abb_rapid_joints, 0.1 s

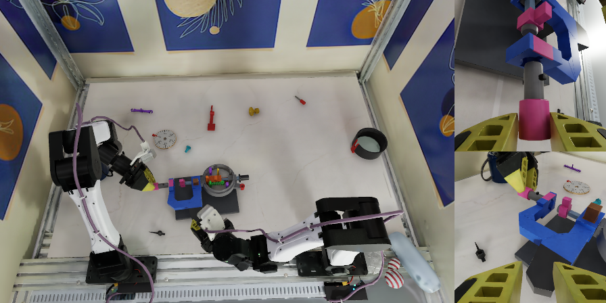R joints 91 93 31 37 43 18, 113 76 115, 68 66 -32, 70 -72 1, 22. L joints 9 122 74 -88 43 94, 240 229 72, -42 -76 -50, -71 -7 70, 22. Camera -175 -7 977, 51 0 -86, -3 -100 -1
T_ROB_R: MoveAbsJ [90.8,93.2,31.0,36.7,43.4,18.0], vmax, fine, tool0;
T_ROB_R: g_MoveTo 21.7;
T_ROB_L: MoveAbsJ [9.4,122.0,74.1,-88.3,43.0,94.4], vmax, fine, tool0;
T_ROB_L: g_MoveTo 21.6;

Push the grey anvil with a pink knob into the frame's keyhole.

T_ROB_R: g_MoveTo 21.3;
T_ROB_L: MoveAbsJ [9.1,122.2,74.0,-87.9,43.2,94.3], vmax, fine, tool0;
T_ROB_L: g_MoveTo 0.0;
